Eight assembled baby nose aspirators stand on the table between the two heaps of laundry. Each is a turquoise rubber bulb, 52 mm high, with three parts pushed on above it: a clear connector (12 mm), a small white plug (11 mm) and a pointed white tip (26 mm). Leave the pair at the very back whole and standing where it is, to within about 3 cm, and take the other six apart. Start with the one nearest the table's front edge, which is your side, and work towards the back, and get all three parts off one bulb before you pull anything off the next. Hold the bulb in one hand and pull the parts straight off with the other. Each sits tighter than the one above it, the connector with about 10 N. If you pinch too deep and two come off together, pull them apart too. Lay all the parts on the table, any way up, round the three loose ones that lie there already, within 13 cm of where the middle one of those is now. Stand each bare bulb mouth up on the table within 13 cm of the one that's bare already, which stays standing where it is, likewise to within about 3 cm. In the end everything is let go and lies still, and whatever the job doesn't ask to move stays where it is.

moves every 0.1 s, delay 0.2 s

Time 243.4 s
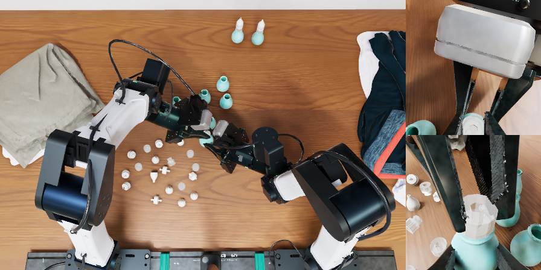C570 R501708322419537544548502587027 L504698322580558484482497402018

R514528498494505492490 L498457509510501500490
R516531497493506491490 L500458509511501498490
R518533497492507491490 L501457509511501496490
R518534496492508491490 L501456509511501495490
R519535496491508491490 L501454509511500495490
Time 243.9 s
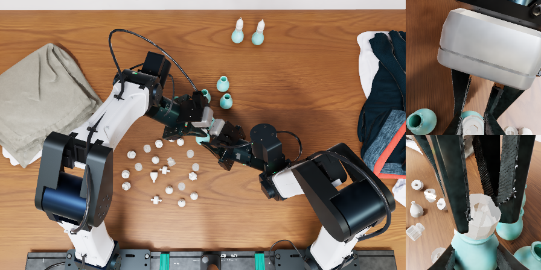C570 R499706323417535543545498589027 L503696322574565483482495402018

R520537495490508490490 L500453509511500495490
R520537496490509490490 L500451510511500494490
R520538496490509490490 L500452510511500494490
R513522497496505494490 L499466511510500496490
R508513497497502497490 L497482507506500498490
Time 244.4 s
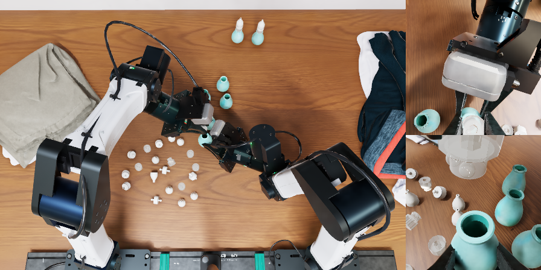C570 R502713323422543545550501587027 L503686323576564486481500402018

R503506497 L496487507505500499490
R501503497 L496487507505500499490
R499501497 L496487508505500499490
R499501497 L496488508505499499490
R499500497 L497490506505499499490
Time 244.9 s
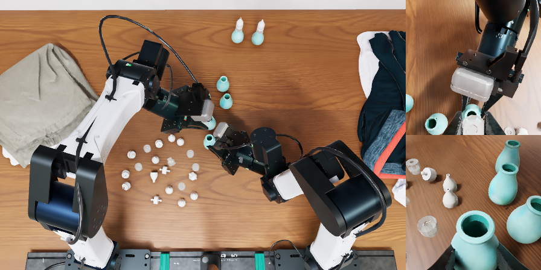C570 R504716322424546546553501585027 L503684323576563486481501402018

R499500498 L498493503503500499490
R499500498 L499495501
R498499499 L500497501
R499499499
R499499499
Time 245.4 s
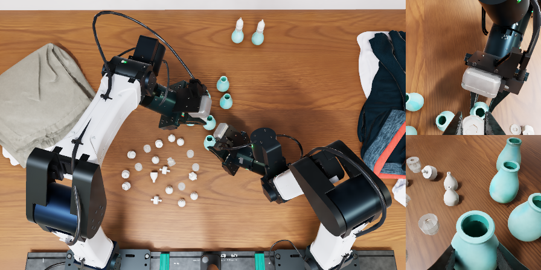C570 R504716322424547546552502585027 L502682325577563489481505402018

hold
hold
hold
R504497506501501501490 L491502499500499501490
R508494511501503502490 L482504498499498502490
R513488517502504502490 L473511490499497503490
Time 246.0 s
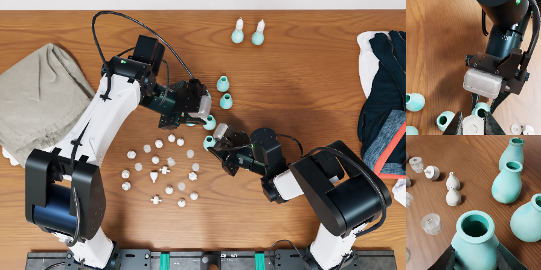C570 R504716322424546545552502585027 L502681325577563489481506402018

R513482521502504503490 L469520482499497504490
R509478520503503504490 L474523479499498504490
R506470525507503505490 L474527477498498505490
R506469526507503505490 L473530475499498506490
R509471526506504505490 L472531473498497506490
